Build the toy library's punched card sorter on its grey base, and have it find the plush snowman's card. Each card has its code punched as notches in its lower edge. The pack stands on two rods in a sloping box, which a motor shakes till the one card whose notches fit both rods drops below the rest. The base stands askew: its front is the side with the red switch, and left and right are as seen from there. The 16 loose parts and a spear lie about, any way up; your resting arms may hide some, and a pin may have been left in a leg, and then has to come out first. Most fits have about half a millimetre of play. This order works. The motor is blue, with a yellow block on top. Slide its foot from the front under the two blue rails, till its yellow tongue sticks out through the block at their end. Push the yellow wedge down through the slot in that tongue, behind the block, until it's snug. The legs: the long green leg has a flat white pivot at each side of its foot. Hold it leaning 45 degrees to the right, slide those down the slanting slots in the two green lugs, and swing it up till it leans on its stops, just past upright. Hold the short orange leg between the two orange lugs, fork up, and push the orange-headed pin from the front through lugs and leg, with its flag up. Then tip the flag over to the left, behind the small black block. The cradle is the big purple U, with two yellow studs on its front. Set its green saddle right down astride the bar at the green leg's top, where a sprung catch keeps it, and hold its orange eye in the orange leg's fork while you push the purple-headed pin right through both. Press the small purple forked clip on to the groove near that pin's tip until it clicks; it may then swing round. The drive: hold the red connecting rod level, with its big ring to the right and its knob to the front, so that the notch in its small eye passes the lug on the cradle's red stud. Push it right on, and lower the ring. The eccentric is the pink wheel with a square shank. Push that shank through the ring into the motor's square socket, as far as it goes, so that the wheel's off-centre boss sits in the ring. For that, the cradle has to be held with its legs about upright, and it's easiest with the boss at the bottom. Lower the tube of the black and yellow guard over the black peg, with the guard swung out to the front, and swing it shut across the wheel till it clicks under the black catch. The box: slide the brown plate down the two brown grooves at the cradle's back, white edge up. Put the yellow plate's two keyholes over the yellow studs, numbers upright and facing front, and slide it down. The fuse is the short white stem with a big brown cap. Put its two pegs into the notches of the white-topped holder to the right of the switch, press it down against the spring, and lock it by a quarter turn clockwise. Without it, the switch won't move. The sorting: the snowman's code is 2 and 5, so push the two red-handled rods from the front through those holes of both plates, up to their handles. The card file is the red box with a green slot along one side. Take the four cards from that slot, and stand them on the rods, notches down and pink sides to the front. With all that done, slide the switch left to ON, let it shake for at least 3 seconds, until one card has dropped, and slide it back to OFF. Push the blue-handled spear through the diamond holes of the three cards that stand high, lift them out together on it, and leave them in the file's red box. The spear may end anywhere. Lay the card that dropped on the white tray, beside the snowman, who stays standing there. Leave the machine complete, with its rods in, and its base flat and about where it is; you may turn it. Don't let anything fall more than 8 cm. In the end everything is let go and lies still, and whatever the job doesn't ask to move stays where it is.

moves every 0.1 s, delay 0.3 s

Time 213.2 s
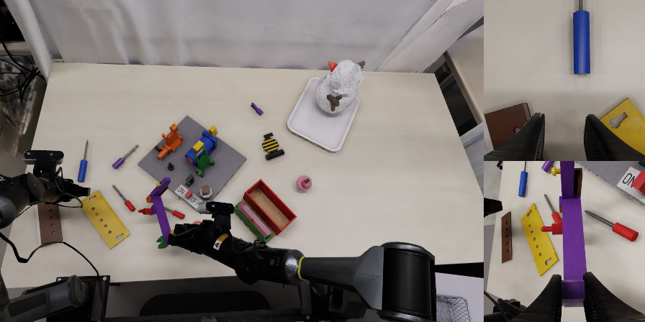C565 R482684288434565537574566516015 L401700317483590539598519499032

L493497530516519512500
L504498529516521508500
L514499528516522504500
L525502524515523498500
L531504521514522494500
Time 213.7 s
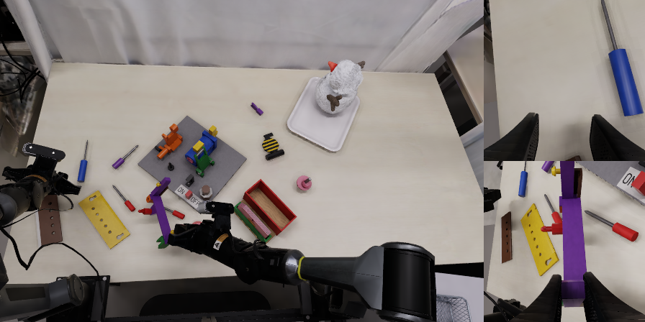C565 R482684288434565537574566516015 L396701328479578559590539481038

L539507515512522489500
L544508510510521486500
L545508503508519483500
L543506499506516482500
L535503497504512484500
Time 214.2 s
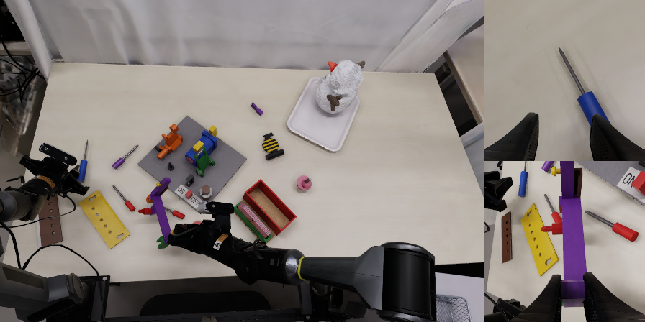C565 R482684288434565537574566516015 L406704335502569572585537462038

L530501496503509486500
L525500495503507487500
L523499494502506488500
L520498495502505489500
L516497496502504491500
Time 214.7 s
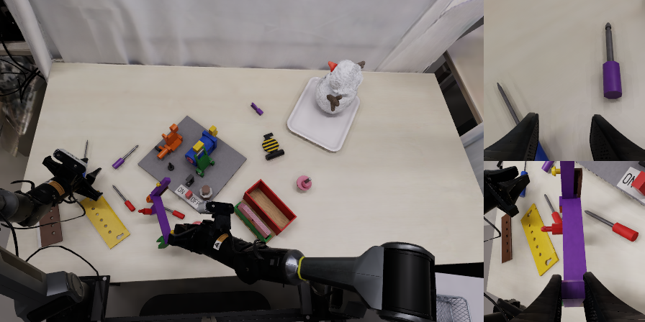C565 R482684288434565537574566516015 L418707334526563573583524449038

L514497496501504491500
L514497495501504491500
L515497495501503491500
L514496496501503492500
L512496497501502493500
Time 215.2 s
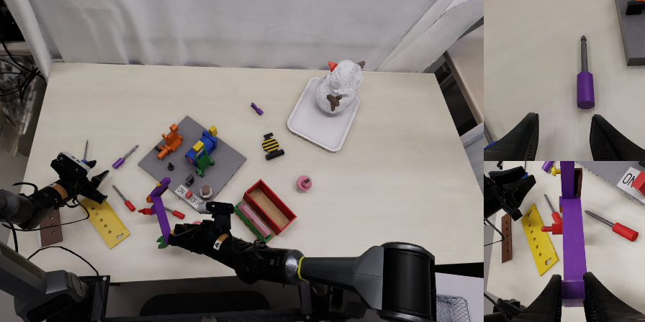C565 R482684288434565537574566516015 L423708333536560572582517445038

L509496497501502494500
L508496497501502495500
L506496498501501496500
L506496498501501496500
L505496499501500496500
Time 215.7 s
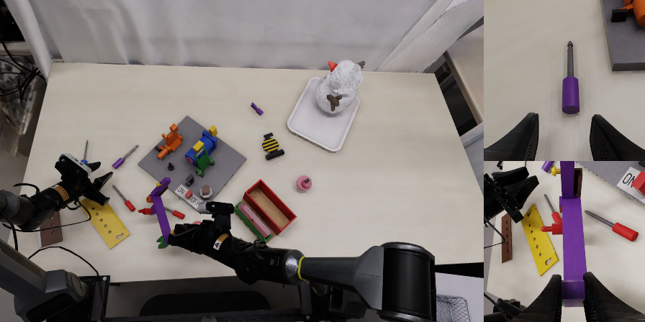C565 R482684288434565537574566516015 L425708332540558571581513443038

L505497499501500497500
L503499499
L502500499
hold
hold
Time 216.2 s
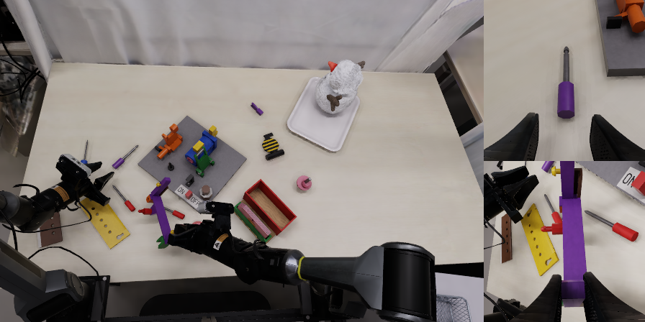C565 R482684288434565537574566516015 L427707332542556572582512443038

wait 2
L504504507499500500500
L508508512498500499500
L508509515
L505509515
L503508514499499500500
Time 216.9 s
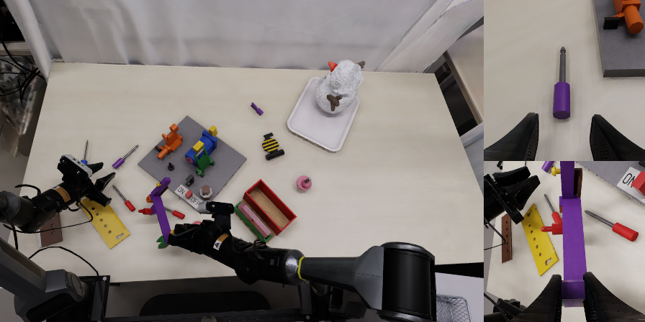C565 R482684288434565537574566516015 L428708333543556571581510442038

L502506513
L502504511
L501504509
L501505509
L502505510
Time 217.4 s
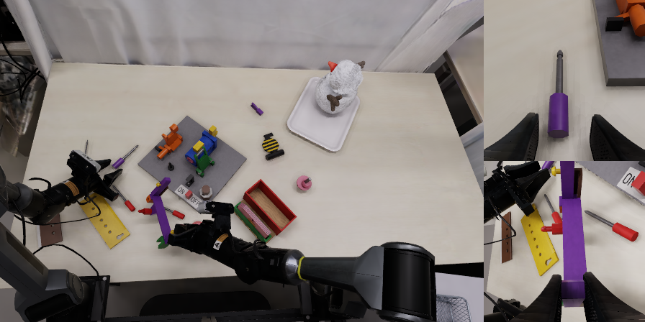C565 R482684288434565537574566516015 L431711337544556570581508442038

L501504510
L500502508
L499500506
L498500504
L498500504
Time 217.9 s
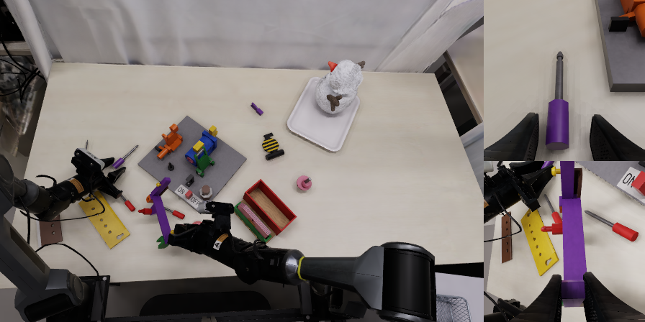C565 R482684288434565537574566516015 L432713339544557570582507443038

L498500504
L498500504
L498500503
hold
hold
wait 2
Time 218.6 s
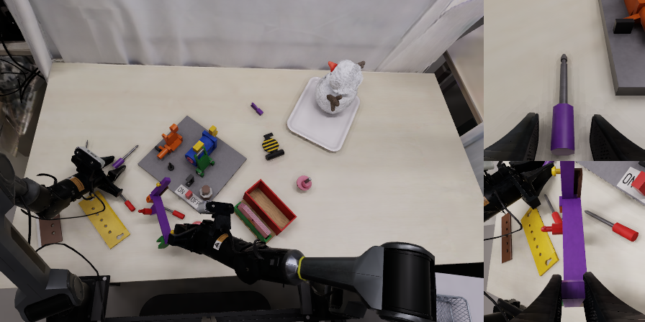C565 R482684288434565537574566516015 L432713340543557570582508443038

hold
L500500500500500500462
L500500500500500500462
L500500500500500500478
L500500500500500500485
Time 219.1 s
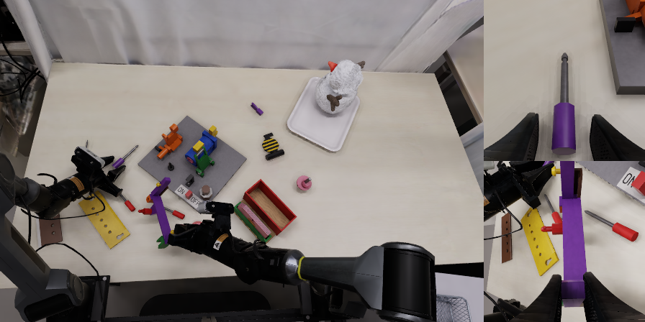C565 R482684288434565537574566516015 L432713340543557570582508443019

L500500500500500500485
L500500500500500500485
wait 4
R502495504499502503490
R503490508497504506490
R506482514495507510490
R508477517494508513490
R511475517493508515490
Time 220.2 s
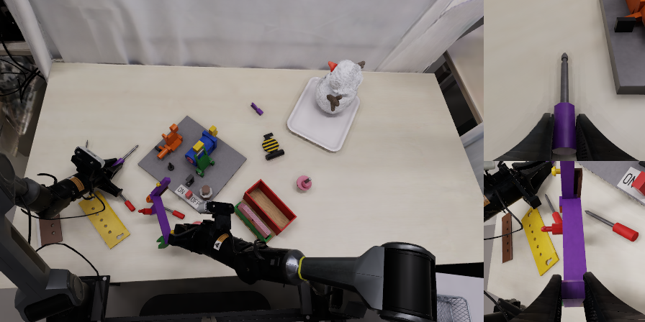C565 R482683289433564538572567515015 L432713340543557570582508443016

R513476515491508515490
R515478513490508514490
R517479512490507513490
R519482512491507511490
R521483512491507510490
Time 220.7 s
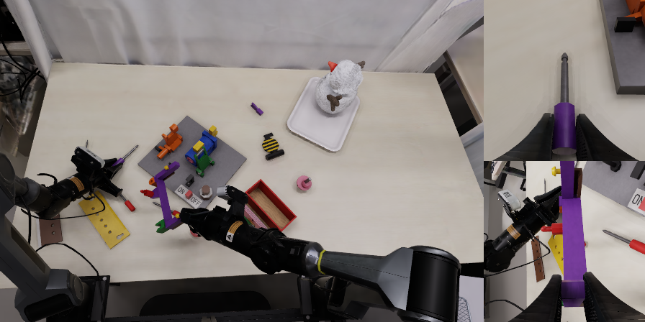C565 R486673296426553541558581500015 L432713340543557570582508443016

R523485520496507504490
R524486528501507499490
R517491524503505497490
R509491526507502493490
R504491529512500488490
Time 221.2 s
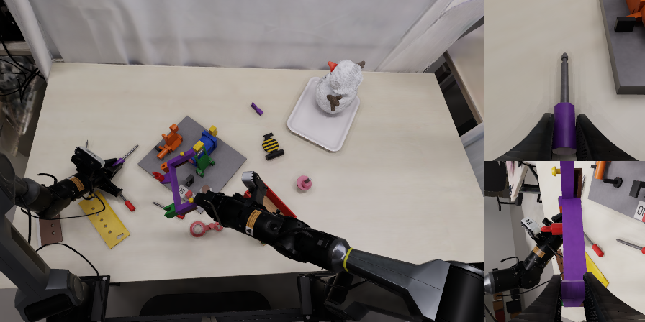C565 R495666304425549544549586488015 L432713340543557570582508443016

R502492533515498484490
R502496534516497481490
R502499532514496481490 L500488500
R501499531513495481490 L499476499
R501500526511495483490 L507466499499499497490
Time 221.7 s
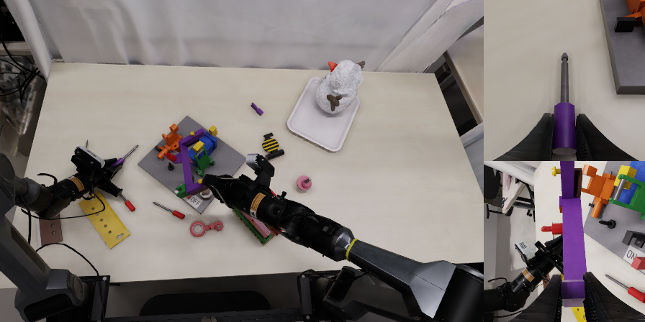C565 R498663316433553552565576505015 L431713340543557570582509443016

R500500523510495484490 L517463498498500494490
R500500520509495485490 L524464497497500492490
R500500519508494486490 L528465495497500490490
R500501518507493486490 L529466493497499489490
R500501518506493487490 L530466492496499488490
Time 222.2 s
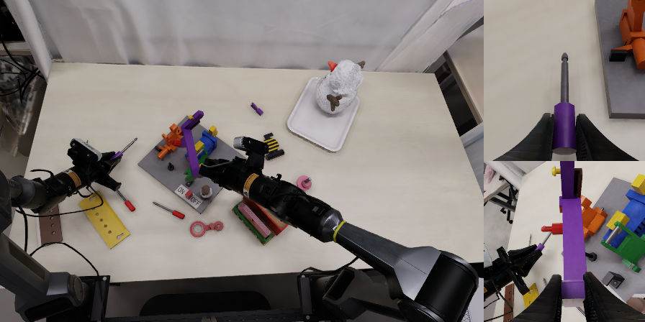C565 R497663324440559555577560520015 L435701341544556570583505444016

R500500513503496491490 L522477493497499491490
R499500512503495492490 L522477492496499491490
R498500513504494491490 L524474490496499490490
R497500515505492490490 L528469488496499488490
R498500511503495493490 L521477490497500491490
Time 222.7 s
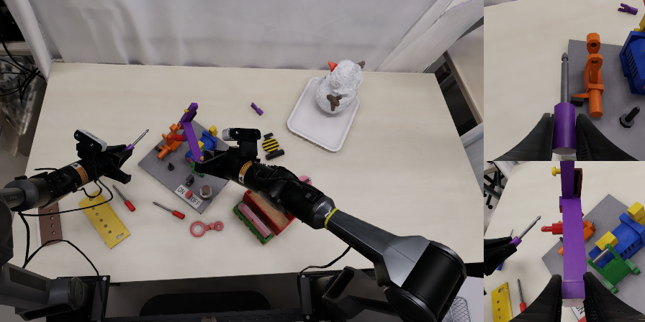C565 R497664329445563555584544533015 L445689340550552569584492446016

R497500511503494492490 L520477488497500491490
R497500512503492492490 L522475486496500491490
R497500514505491490490 L524473484496500490490
R495500514505489490490 L521475485496500490490
R495500513504489491490 L517480486496500492490
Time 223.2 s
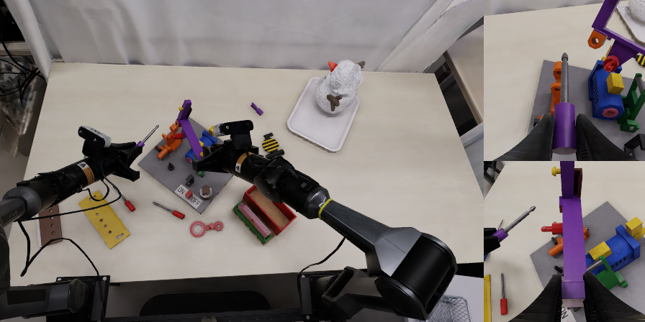C565 R496665333447566553584530545015 L455678336556547568582479447016

R495500511504490492490 L513484488497500493490
R496499508502494495490 L509490491498500496490
R495499509503491494490 L504495494
R494499511504489493490 L502498496
R494499510503489493490 L500500497
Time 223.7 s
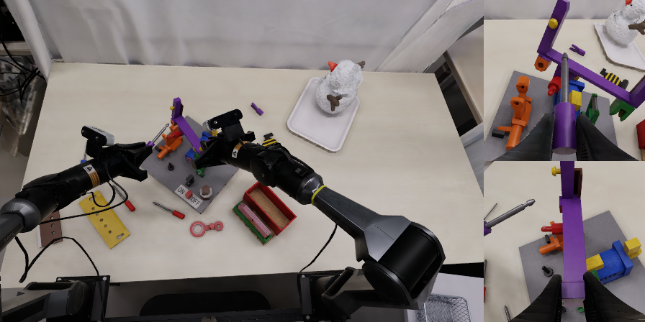C565 R494665337448570550578515561015 L462669332561543567579466449016

R494498509503490495490 L500500498
R494498508503490495490 L500500498
R494498508503490496490 L500499498
R494498508503490496490
R494498507503490497490
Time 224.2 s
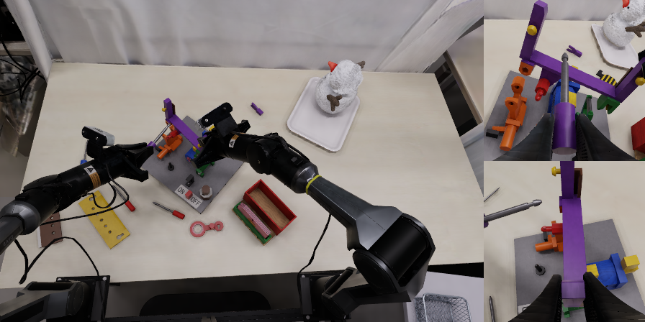C565 R492666339447571546569504572015 L462669332561543567579466449016

R496498505501494498490
R497498503
R498498502
R498498502
R499498503
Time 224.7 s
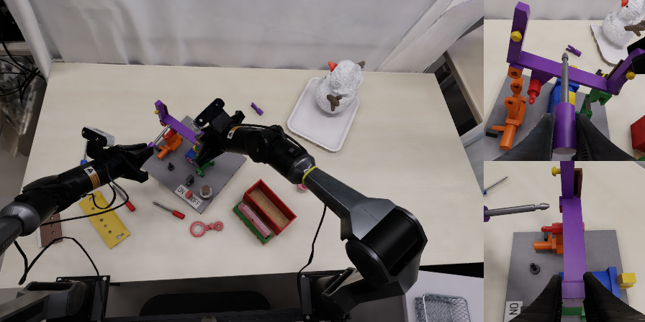C565 R491666341446572543559497580015 L462669331561543566579467449016

R499498503
R499499502
hold
hold
hold
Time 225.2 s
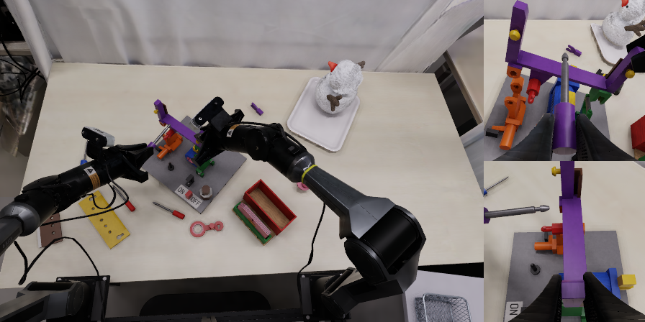C565 R491665341446573542559498580015 L462669331561543566579467449016

hold
hold
hold
R500503500
R500506500
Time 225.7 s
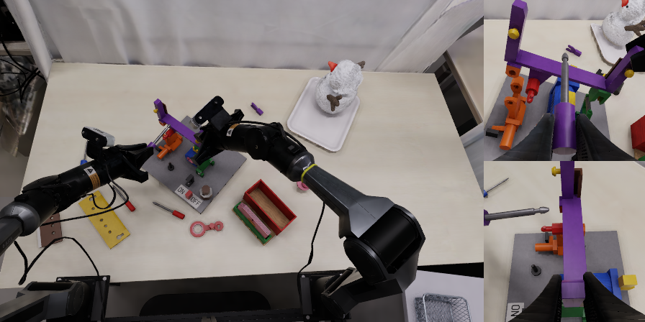C565 R490665341445572542560499580015 L462669331561543566579467449016

R500507501
R500509501
R501511501
R502512500
R502509500
R502506500
R502504500
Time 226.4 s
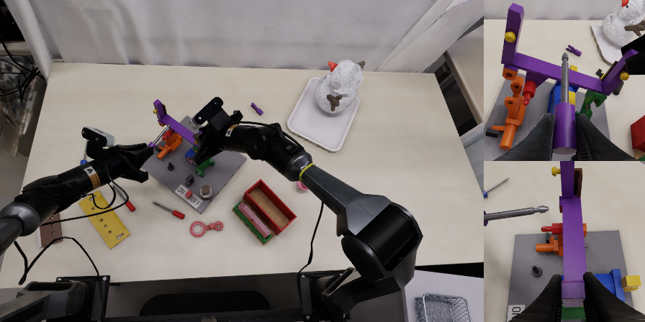C565 R490668342445572542560500580015 L462669331561543566579467449016

R502503499
R502504499
R501503499
hold
hold
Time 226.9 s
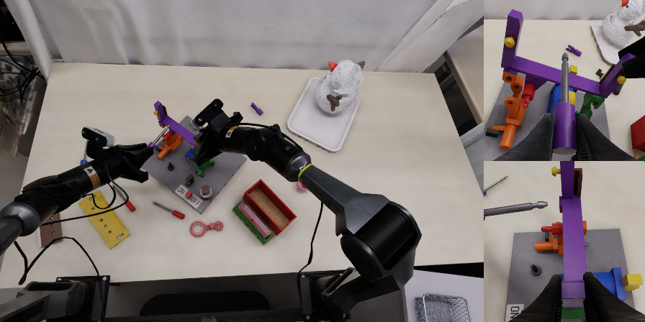C565 R490669342445572542560500580015 L462669331561543566579467449016

hold
hold
R500502500
R500504500
R500505500
R500506499
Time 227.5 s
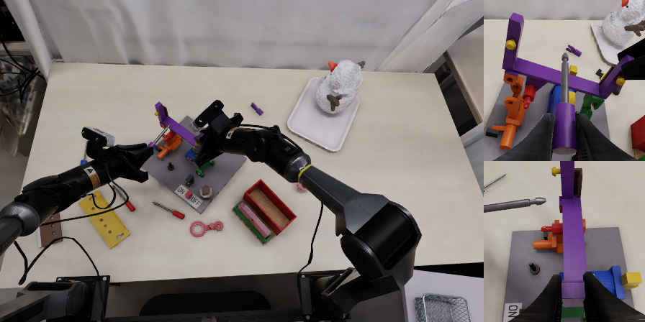C565 R490669342445572542560499580015 L462669331561543566579467449016

R499508500
R499509500
R499510500
R499511499
R499508499
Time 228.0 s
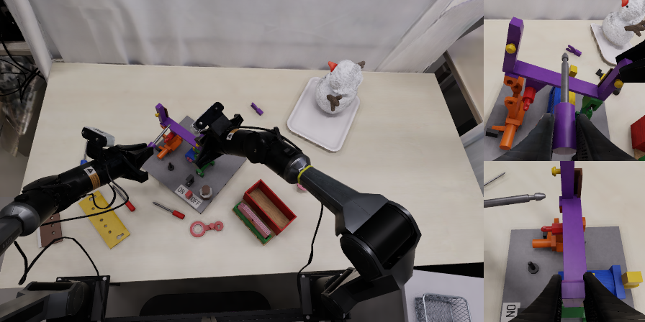C565 R491671342445572542560498580015 L462669331561543566579467449016

R499505499
R499504499
R499504499
R499504499
R500504500
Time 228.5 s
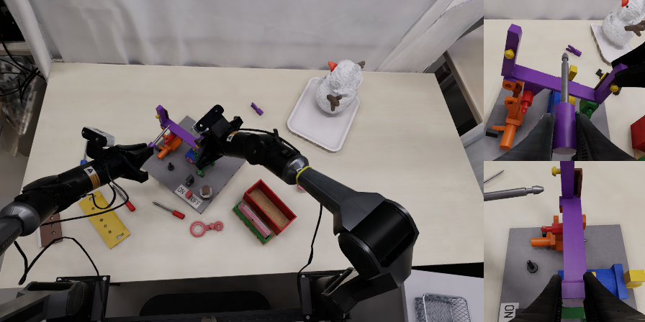C565 R491673342445572543560499580015 L462669331561543566579467449016

R500503500
R500503500
hold
hold
hold
R501501499
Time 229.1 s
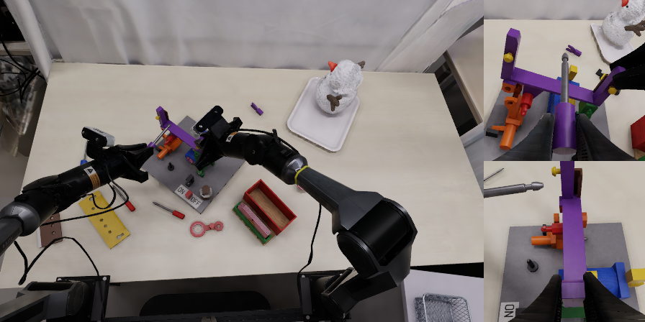C565 R490674342445572542560499580015 L462669331561543566579467449016

R501502498
R501504498
R502505497499499499490
R501503498
R501501499499500500490
R500500499
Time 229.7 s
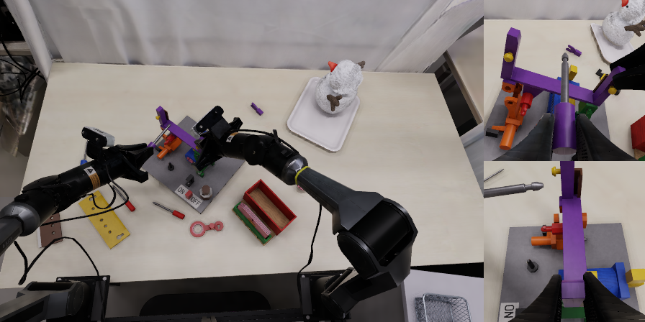C565 R490674342445572542560499580015 L462669331561543566579467449016

R500499500500500500490
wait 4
R502499497 L500504501502501501490
R505499495 L500508502504502502490
R505499495 L499514504508502505490
R504499496 L498519505510503506490
R503499497 L494523507512502509490
R502500497 L491524508514501511490
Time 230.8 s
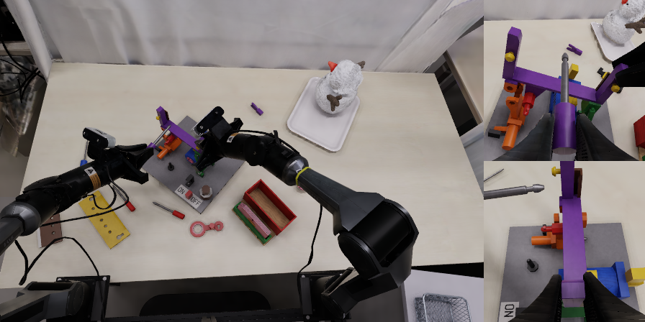C565 R491674341445572543560499580015 L462671332561542567579471446016

R502499498 L486529510514499514490
R502500498 L483531510512498516490
L486523508509498512490
L488520506506498510490
L489518504504499509490
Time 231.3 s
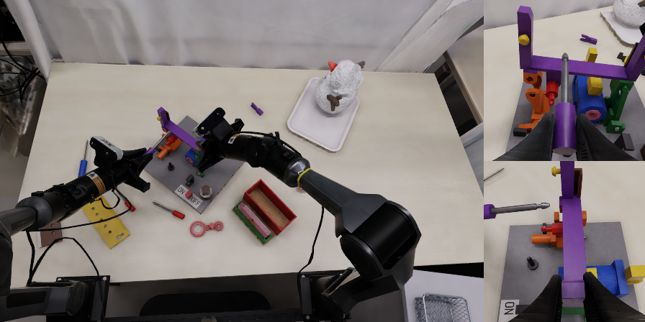C565 R491674341445572543560498580015 L458683334555542572581494441016

L490518503503499509490
L491516502502499508490
L493512502501499505490
L495510501501499504490
L495509501501499503490
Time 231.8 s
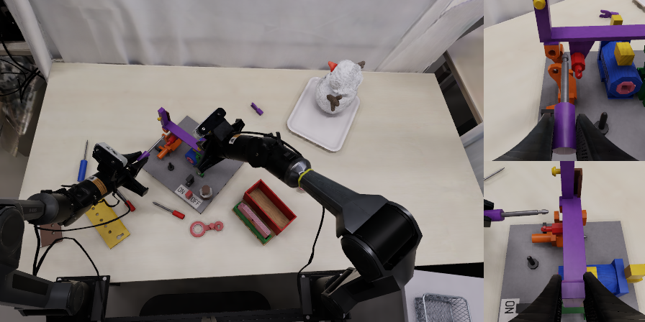C565 R492674340445572543560499580015 L454690335548546575581509442016

L495509501501500503490
L496509501501500503490
L495509500501499503490
L496507500501499503490
L498504500
